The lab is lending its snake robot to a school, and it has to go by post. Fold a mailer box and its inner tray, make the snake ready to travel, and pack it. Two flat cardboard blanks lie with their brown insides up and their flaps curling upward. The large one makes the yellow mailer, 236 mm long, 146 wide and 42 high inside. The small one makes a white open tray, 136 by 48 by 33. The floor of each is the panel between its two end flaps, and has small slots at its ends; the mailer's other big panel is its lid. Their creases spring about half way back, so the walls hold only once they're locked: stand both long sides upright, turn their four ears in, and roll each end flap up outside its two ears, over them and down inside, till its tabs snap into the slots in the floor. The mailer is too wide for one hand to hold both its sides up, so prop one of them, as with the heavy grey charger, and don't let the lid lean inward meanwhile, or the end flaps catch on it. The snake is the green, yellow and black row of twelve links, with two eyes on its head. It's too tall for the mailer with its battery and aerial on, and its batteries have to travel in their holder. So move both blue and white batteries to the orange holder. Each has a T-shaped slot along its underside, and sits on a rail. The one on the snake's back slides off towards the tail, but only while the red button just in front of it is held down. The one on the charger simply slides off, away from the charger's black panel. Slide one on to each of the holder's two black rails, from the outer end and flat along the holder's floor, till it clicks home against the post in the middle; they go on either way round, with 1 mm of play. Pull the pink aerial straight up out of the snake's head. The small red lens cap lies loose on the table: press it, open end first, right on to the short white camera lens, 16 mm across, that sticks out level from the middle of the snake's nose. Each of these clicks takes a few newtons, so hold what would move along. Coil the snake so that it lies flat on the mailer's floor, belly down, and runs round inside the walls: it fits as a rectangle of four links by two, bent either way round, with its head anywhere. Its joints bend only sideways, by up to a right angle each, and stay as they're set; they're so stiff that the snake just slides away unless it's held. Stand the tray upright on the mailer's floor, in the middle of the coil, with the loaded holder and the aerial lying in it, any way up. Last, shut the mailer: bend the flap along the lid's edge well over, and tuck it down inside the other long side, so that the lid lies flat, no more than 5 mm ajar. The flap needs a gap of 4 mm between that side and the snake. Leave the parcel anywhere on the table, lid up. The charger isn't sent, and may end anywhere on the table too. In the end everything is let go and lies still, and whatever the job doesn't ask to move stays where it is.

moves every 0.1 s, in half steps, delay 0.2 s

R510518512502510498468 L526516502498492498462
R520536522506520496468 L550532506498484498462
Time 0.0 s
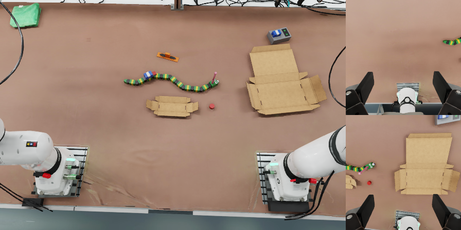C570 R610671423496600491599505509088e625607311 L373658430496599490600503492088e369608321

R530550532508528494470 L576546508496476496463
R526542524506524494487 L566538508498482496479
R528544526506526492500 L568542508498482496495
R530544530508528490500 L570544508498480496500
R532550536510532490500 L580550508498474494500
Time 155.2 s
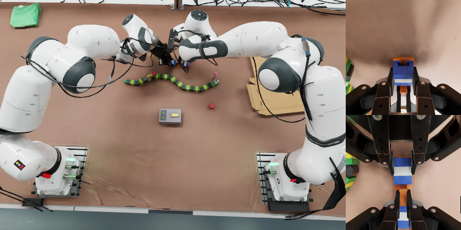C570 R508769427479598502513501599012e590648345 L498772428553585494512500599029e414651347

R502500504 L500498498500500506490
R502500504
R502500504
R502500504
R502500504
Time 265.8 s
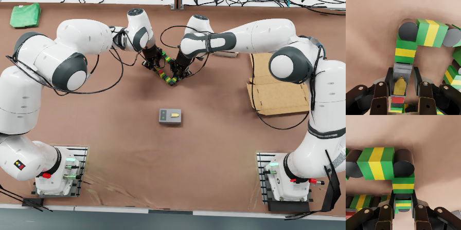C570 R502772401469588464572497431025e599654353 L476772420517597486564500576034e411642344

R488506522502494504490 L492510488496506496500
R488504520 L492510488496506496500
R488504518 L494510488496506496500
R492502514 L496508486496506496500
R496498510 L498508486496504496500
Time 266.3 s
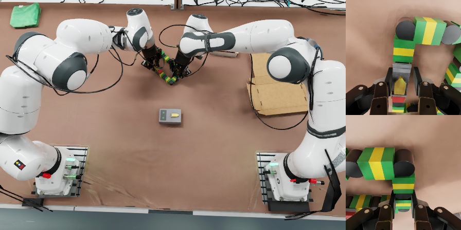C570 R501773403470588464575499434025e599657354 L475772420517597485565500576034e411642345

R500498506 L500508486496504496500
R502498504 L498508488496504496500
R504498504 L496506490496504496500
R504498504 L494506494
R504498504 L494504496
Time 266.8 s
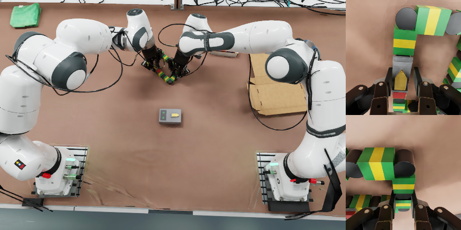C570 R500773403469588464575499433025e598659354 L476772419518597484566500575034e410642345

R504498504 L498502496
R504498504
R504498504 L504498498
R504498502 L504498498
R504498502
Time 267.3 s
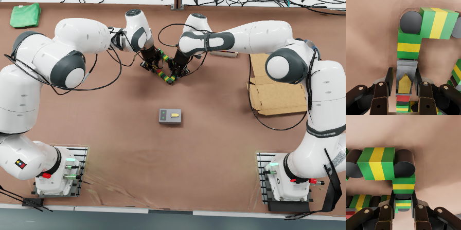C570 R500773403469588464575499434025e598659354 L475773418518597483567500574034e409642346

R504498502
R504498502
R504498500
R504498500
R504498498
R502498498
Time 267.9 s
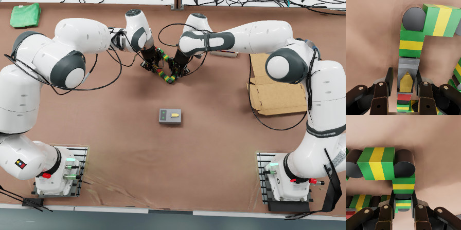C570 R500773404469588464574500433025e598659354 L475773418519597483567500575034e409642345

R502498498
R502498496 L500500502502504502500
R500498496500504500490 L500498504502508502500
R498498494 L496498502502510502500
R496498492 L492500502500512502500
R498498492 L486500498500508502500
R498498494 L482500492500502502500
R498498494 L478498490
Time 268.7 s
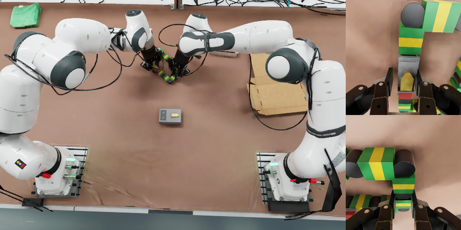C570 R500773404468588465574500432025e598658354 L475773418519597483570499571034e410642345

R498498494 L478498488500496502500
R498498494 L478498486500494502500
R498498494 L478498488500494502500
R498498496 L480498490500494502500
R498498496 L486496496
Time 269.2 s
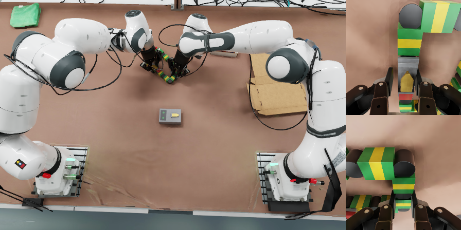C570 R500773404468588465574500432025e599658354 L475773417519597483570499572034e409642345

L492496502
L496496506
L498496506
L498496504
L498496504
L498496504
L498496504
L500496504
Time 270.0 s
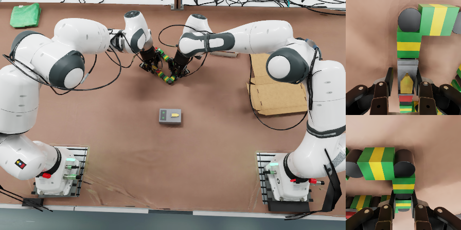C570 R500773403468588465573499432025e599657354 L474774417519597483569499573034e409641345

L500496504
L500496502
hold
hold
hold
